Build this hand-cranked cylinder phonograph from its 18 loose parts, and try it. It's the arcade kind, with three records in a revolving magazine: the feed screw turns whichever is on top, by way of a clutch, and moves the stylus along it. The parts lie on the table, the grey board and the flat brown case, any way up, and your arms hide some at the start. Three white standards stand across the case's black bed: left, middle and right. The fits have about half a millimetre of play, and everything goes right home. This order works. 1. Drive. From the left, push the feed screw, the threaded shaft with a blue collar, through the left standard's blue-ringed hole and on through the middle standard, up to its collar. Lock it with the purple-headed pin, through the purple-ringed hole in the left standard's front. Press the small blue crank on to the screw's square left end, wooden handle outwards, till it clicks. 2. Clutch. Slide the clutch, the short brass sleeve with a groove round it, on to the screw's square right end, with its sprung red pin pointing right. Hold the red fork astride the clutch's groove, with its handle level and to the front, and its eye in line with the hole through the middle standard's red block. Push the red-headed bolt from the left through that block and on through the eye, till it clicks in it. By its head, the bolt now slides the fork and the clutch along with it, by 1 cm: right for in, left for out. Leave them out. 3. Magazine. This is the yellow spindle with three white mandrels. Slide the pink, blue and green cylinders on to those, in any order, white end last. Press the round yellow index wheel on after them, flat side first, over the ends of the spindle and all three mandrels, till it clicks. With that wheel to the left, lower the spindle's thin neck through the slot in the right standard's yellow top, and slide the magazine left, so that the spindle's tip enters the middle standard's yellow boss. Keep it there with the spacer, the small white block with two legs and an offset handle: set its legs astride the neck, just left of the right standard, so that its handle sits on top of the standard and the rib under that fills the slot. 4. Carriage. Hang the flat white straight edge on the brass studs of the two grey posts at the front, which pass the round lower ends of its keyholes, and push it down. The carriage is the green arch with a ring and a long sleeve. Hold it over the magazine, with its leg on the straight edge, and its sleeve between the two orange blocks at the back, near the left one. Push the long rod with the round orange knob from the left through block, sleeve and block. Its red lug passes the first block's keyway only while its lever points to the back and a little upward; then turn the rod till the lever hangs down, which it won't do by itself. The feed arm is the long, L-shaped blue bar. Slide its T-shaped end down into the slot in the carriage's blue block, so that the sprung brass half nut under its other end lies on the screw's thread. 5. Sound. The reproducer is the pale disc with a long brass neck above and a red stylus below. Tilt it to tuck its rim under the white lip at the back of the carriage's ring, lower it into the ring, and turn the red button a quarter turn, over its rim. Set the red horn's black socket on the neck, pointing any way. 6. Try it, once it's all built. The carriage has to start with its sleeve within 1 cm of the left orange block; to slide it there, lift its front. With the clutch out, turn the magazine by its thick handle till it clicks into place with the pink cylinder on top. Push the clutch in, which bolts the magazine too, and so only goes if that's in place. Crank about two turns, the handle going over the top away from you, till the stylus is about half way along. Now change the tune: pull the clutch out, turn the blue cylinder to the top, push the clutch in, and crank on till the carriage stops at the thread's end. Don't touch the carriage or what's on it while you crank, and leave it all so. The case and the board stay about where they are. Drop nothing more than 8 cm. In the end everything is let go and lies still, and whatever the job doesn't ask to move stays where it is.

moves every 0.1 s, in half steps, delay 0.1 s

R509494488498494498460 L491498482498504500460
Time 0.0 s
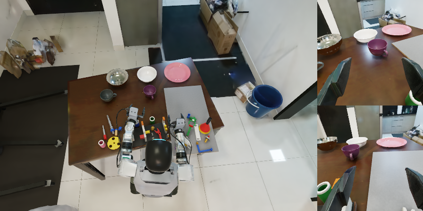C559 R531774396487495599598512514081e539775304 L471764406527505596596509473080e455766316

R517490477494490496460 L482496465496506500460
R524482463492482494460 L471488445494510500460
R530478457490480492476 L465480436492512502477
R526480463492482494489 L469480445494510502489
R526478463492482496500 L471480443494510500500
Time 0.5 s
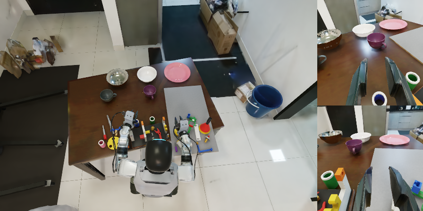C559 R535772390476501597597508523026e545775300 L465764397532511594594509467026e450767309

R532478457490482494500 L465482438494510500500
R538478450488480493500 L459482428492512500500
R526482465492486496500 L472482451496508500500
R528484465492486496500 L470486449494508500500
R536488458490482494500 L463492442492508500500
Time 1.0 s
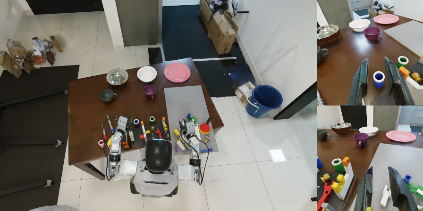C559 R541768381463509593593505536025e555773295 L459761384540516590591507459024e443765299

R544486448490480490500 L455494428490510502500
R534488462492486496500 L468490449496508500500
R534490462492486496500 L466494448496508502500
R540492458492484494500 L461500440494508502500
R548496450490482490500 L453502428492510504500
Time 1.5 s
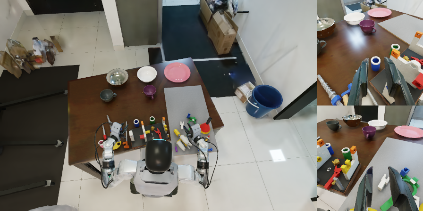C559 R547766372450518585587503550025e563768290 L453762371547522585587504451024e439762289

R538494464492488494500 L464496450496508502500
R540492464494488494500 L464498450496508502500
R544494460492486494500 L457506440494506502500
R550496454490484490500 L451508430492508502500
R541492466494490494500 L460502450494504502500
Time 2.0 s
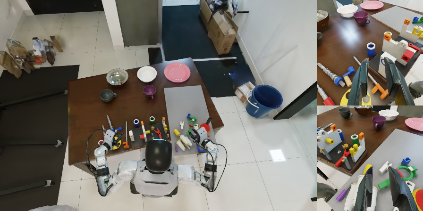C559 R553767363440528575579502562025e570763286 L446763357554527580582502443024e437757279

R537492470496492496500 L462500458496504502500
R535492472498492496500 L464504458496504504500
R535492474498494494500 L464506458494504504500
R531492479498496494500 L468504463494502504500
R527492483498498496500 L473502471
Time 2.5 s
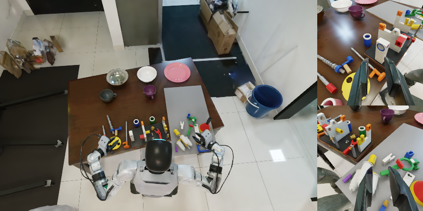C559 R558767356434533567572503569025e573758283 L441764348559530575579500438024e437754274

R527492487498498496500 L475500475496498502500
R526492489 L477500479
R524492489498500496500 L477502479496498502500
R524492489 L477500479
R524492489500500496500 L477502479496500502500
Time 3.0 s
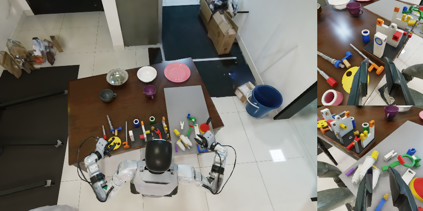C559 R560766353432535564569503572025e574756283 L439764344560531573577500436024e437753272

R524492491500500496500e512476491 L479500479
R522492495e512478491 L481500485e493480488
R514492497 L484498491e493482488
R512492501 L488500495
R512492501 L488500497
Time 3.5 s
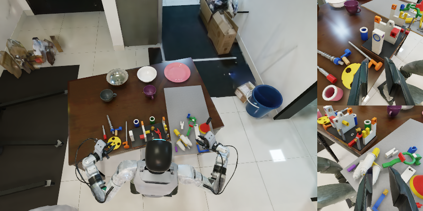C559 R562766351431537562567503574025e575754282 L438765342562532572576499435024e436751271

R512492501 L486500495
R512492501 L486500495
R512494501 L488498497
R508496500 L492498498
R506498500 L496498498
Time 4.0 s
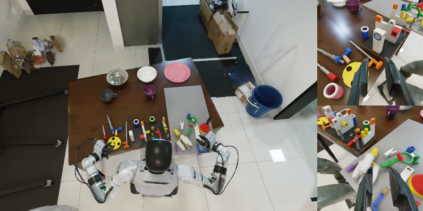C559 R563766351431537563568502573025e576754282 L437765341561533572577499436024e436750270

hold
hold
hold
hold
L499488514502496496521
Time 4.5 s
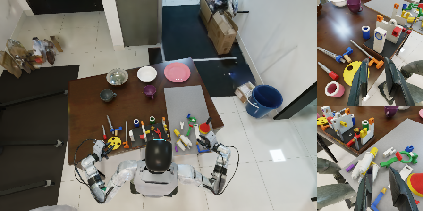C559 R563766351432537563569502573025e576754281 L436765341560533573577499436024e436750271

L495474528504492492521
L492460554505484480511
L487456571505476472500
L486456593502468460500
L485460607498462452500
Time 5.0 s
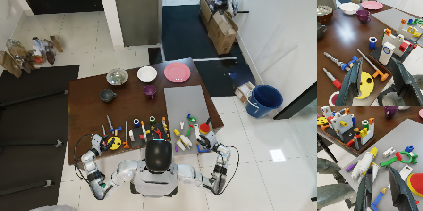C559 R563766351432537563569502573025e576754281 L434758351555523580583492446044e433751276

L491476619489460444500
L497496618481462439500
L519516617469468441500
L537530614463474444500
L565548601454486450500
